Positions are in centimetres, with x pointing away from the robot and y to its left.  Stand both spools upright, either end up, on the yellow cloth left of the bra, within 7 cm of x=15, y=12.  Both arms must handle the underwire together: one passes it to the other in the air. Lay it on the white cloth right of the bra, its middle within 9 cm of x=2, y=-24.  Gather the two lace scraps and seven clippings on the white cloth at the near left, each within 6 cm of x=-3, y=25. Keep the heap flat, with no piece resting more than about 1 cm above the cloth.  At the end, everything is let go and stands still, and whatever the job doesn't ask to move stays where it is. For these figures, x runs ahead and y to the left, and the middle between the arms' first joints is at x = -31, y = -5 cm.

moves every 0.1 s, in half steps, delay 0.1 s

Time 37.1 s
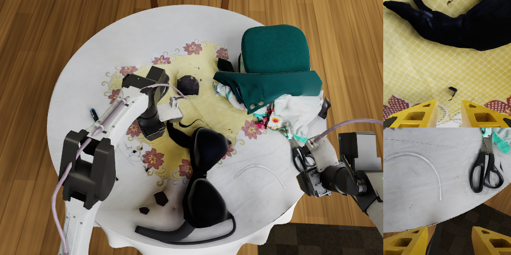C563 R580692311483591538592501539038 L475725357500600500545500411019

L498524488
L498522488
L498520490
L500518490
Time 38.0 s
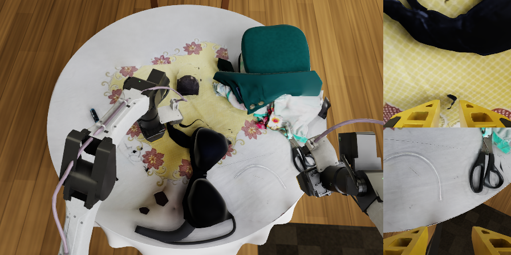C563 R580692311483591538592501539038 L474728356500600499545499411013

L499508494498498500495
L500502498500498500495
L502498500500498500495
hold
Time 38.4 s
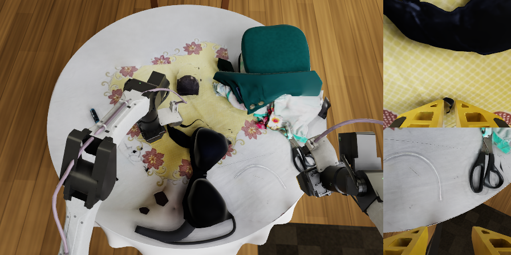C563 R580692311483591538592501539038 L474729356499600498546499411008

hold
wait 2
L502492502
L503486505
L503478509
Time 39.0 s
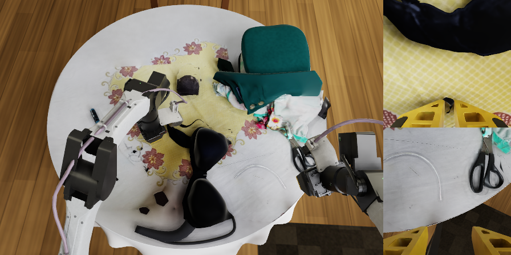C563 R580692311483591538592501539038 L474729355499600498546498411007

L504472511
L504464511
L504456511
L506454513507502497500
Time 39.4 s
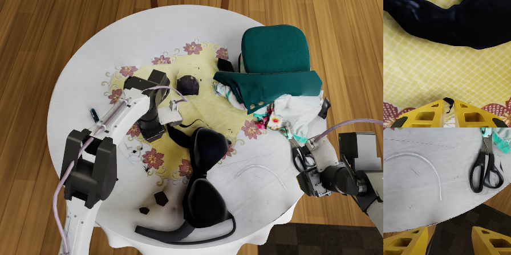C563 R580692311483591538592501539038 L474726355498600496546497411007

L506456515507502497500
L506464513507500497500
L506470513507500497500
L504478511507502497500
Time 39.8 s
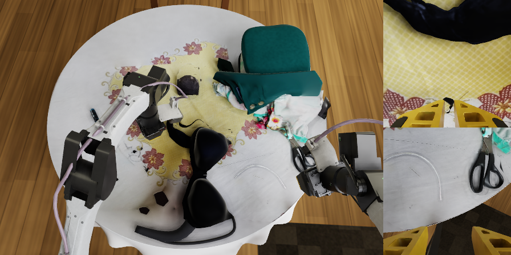C563 R580692311483591538592501539038 L474723355498600496546498411007

L504478511507502497500
L504478511507500497500
L505478509507500497500
L504480511507502497500
L503482509
L503482507
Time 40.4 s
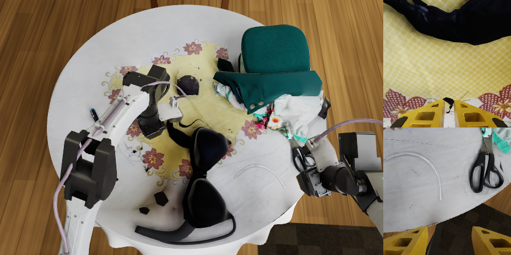C563 R580692311483591538592501539038 L475722356499600497546498411007

L501486504
L502486502
L502488502
L502488502
L500488502
L500492502
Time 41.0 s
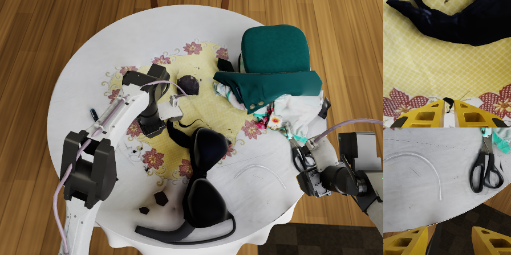C563 R580692311483591538592501539038 L475721356499600498546499411007

L500494502
hold
hold
hold
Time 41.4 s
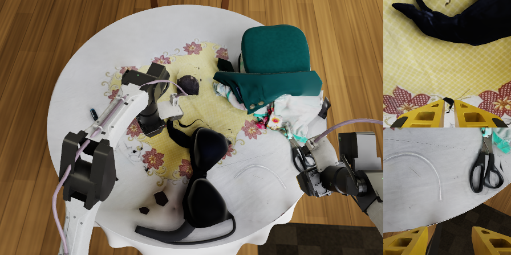C563 R580692311483591538592501539038 L475720356500600499546499411007

L492502489500494500500
L483502477500490500500
L456504441498478502500
L436510415496466501500
L418514388494456501500
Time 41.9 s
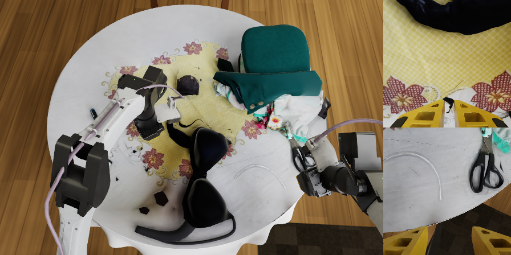C563 R580692311483591538592501539038 L470719347500600501552501414007

L403516382494448501500
L397516377494444501500
L401518378494444501500
L416522390492448501500
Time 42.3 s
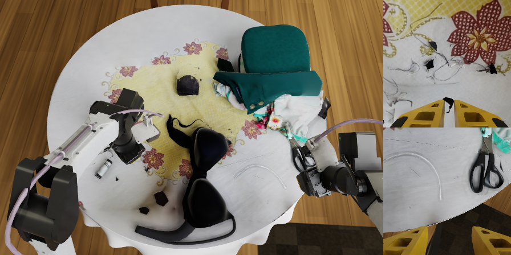C563 R580692311483591538592501539038 L455717328501600502571501430007

L426524402491452503500
L444538427491464503500
L456548443491472503500
L472552461491482503500
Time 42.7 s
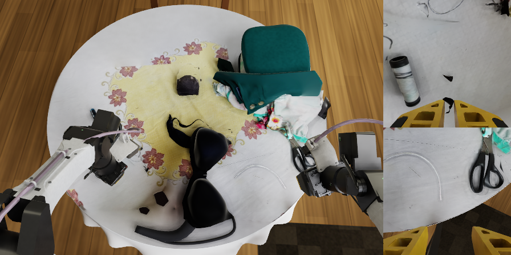C563 R580692311483591538592501539038 L448720319501600502581501441007

L480552471491488503500
L487544480491490503500
L487540480491492503500
L487538478490492502500
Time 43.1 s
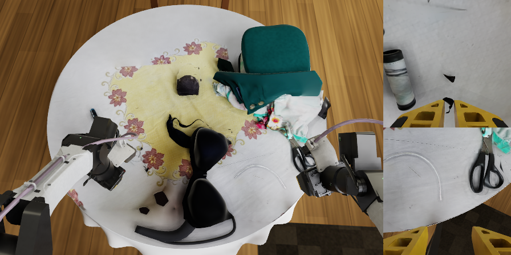C563 R580692311483591538592501539038 L447722318501600504582501443007

L486538476488492502500
L487536478488492502512
L487536478488492502512
L488536476487492504508
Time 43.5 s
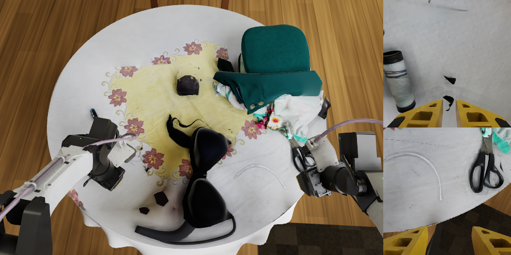C563 R580692311483591538592501539038 L447723318501600504582501443018

L488536476487492504500
L486536476487492504500
L487530480490494502500
L492520487493496503500
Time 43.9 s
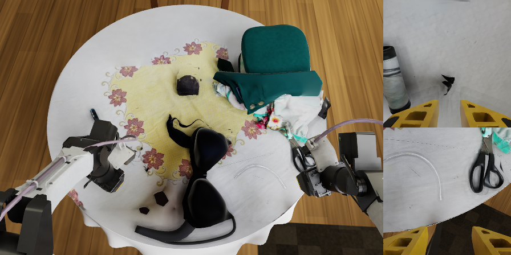C563 R580692311483591538592501539038 L446726316501600500584499445018

L497508495
L498504500
hold
hold
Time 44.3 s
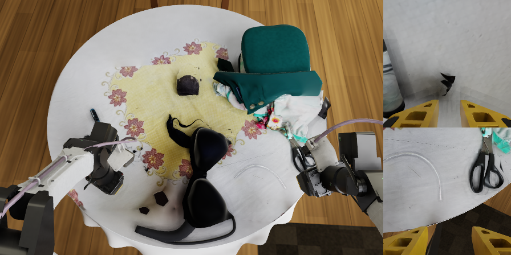C563 R580692311483591538592501539038 L446727315500600499584499446018

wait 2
L501492506
L504484511
L505466517
L508448528
L501440549491498507508
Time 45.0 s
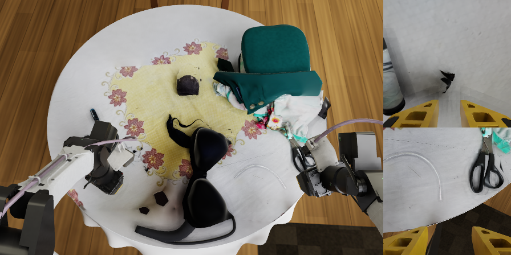C563 R580692311483591538592501539038 L446723316499600495584498446020

L492440564479494515508
L482454578470490522512
L474466577468488525509
L474476565478490523507
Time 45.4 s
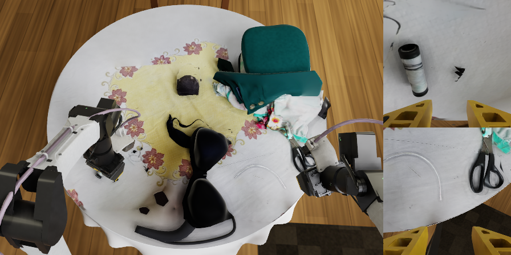C563 R580692311483591538592501539038 L444717325489596473586496450034

L480484552487492516500
L488484528497496510500
L493486519501498506500
L494488511
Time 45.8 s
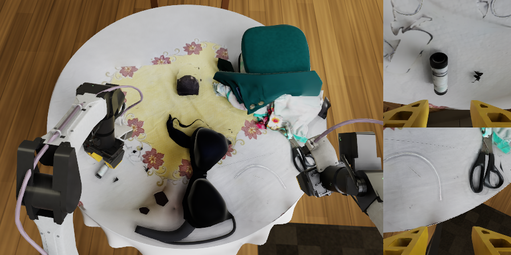C563 R580692311483591538592501539038 L442716329485594469588498452036

L497490510
L497490508
L497490508
L499492508
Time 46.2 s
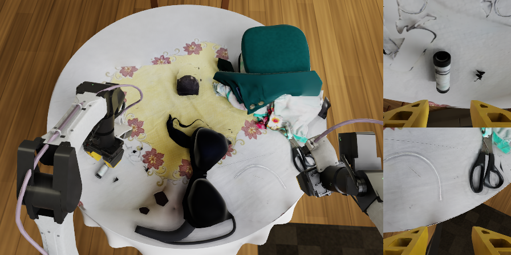C563 R580692311483591538592501539038 L442715330484594469588499452036

L499496504
hold
hold
hold
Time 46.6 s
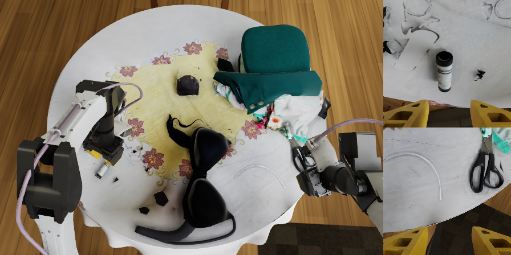C563 R580692311483591538592501539038 L442715330484594469588499452036

L492518497
L487536494500502498500
L483554489
L485562481496504499500
L491554482494506499500
L496546483494506499500
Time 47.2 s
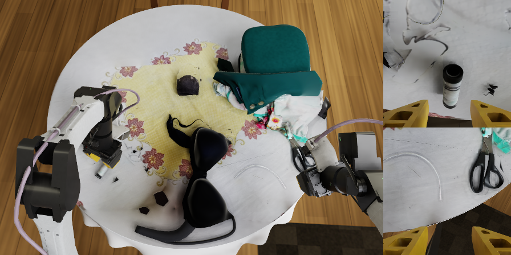C563 R580692311483591538592501539038 L439723330484594470588500453036

L498534486496506499500
L498526488496506499500
L500520488496506499500
L500516488496506499500
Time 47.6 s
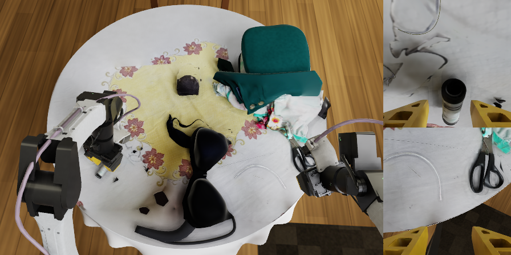C563 R580692311483591538592501539038 L439726330484594470588500453036

L500514488496504499495
L500512488496504499495
L500512490496504499492
L500512490496504499492
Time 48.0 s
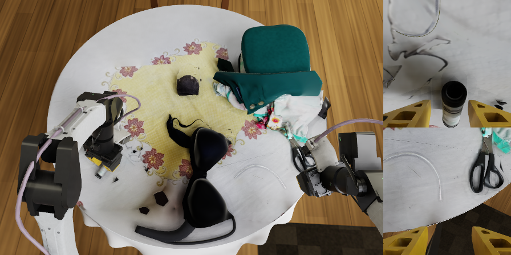C563 R580692311483591538592501539038 L439727329484594470588500453029

L499510492498504500492
L501506494498504500492
L501502496500502500492
L502500500500502500492
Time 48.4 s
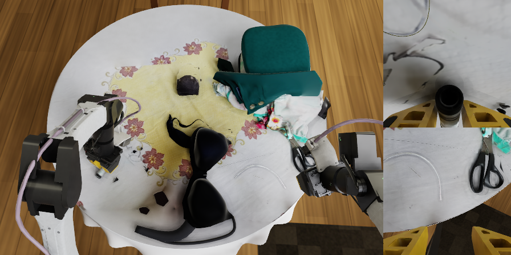C563 R580692311483591538592501539038 L439728328484594469587499451018

L502500498500500500492
L502500500500500500495
L502498500500500500495
L502494500500500500506
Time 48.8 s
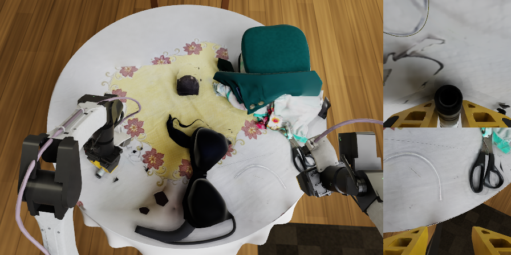C563 R580692311483591538592501539038 L439728328484594469587499451018

L502488502
L501476504
L501466506
L503452509
L504442517508500499500
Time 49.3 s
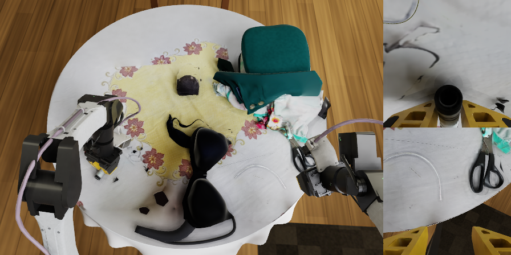C563 R580692311483591538592501539038 L439726326483592465587498451018

L505442521510500498500
L503442521512500498500
L505450523512500498500
L505454521514500498500
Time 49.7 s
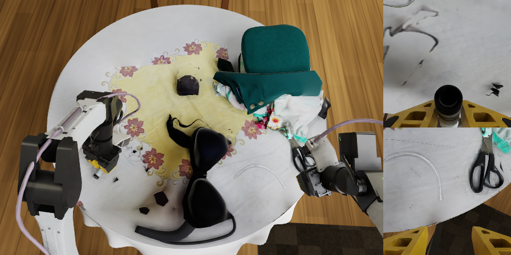C563 R580692311483591538592501539038 L439723326483592464587497451018

L505458521514500498500
L503460519512500498500
L503460519512500498500
L503460519514500498500
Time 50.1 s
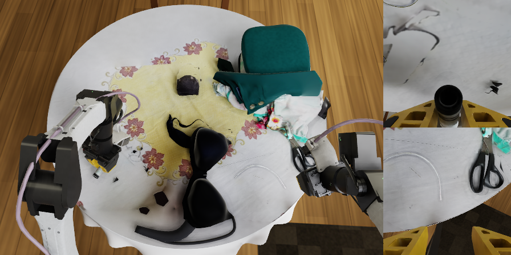C563 R580692311483591538592501539038 L439722327483592464587497451018

L504468517512500498500
L502480510508500499500
L501494504
hold
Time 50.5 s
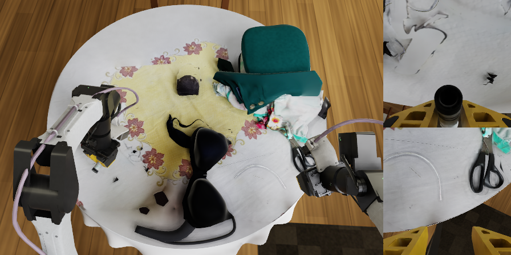C563 R580692311483591538592501539038 L439718329484594470587500451018

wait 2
L505500505505500497500
L512496512511500492500
L530488531531500481500
L546482545547500471500
L559474548554500462500
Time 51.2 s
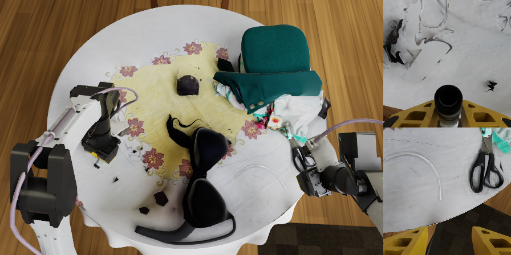C563 R580692311483591538592501539038 L442715337491599492587504452018

L568476545555502458500
L575484542555504456500
L579490536554504454500
L581498537554504454500
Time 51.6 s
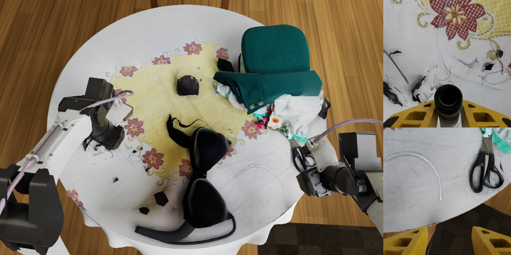C563 R580692311483591538592501539038 L451710350511594534587507452018

L581504537552504451500
L585516537550506453500
L588526536548506453500
L586536531543506454500
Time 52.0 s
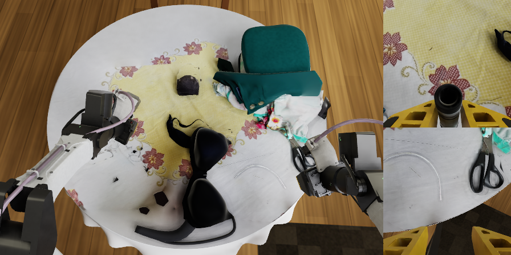C563 R580692311483591538592501539038 L464705364531565569588508453018

L581552529539506455500
L566578518524506463500
L554592506510506471500
L539580498501506480500
